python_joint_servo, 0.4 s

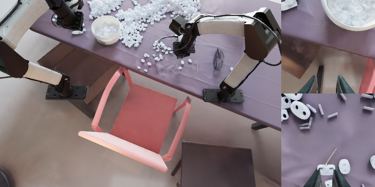R joints 46 96 60 -50 0 39, 208 -184 46, 5 5 -100, 12 -99 -4, 15. L joints -23 73 74 -74 -4 -14, 241 312 205, 29 -5 -96, -14 -99 1, 22. Camera -316 11 812, 37 1 -93, 3 -100 0
right.servo_j([0.807, 1.677, 1.051, -0.869, 0.002, 0.687])
right.gripper.move(0.015)
left.servo_j([-0.396, 1.278, 1.293, -1.296, -0.066, -0.247])
left.gripper.move(0.022)

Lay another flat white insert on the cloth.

right.servo_j([1.161, 1.876, 1.325, -0.924, -0.007, 1.373])
right.gripper.move(0.009)
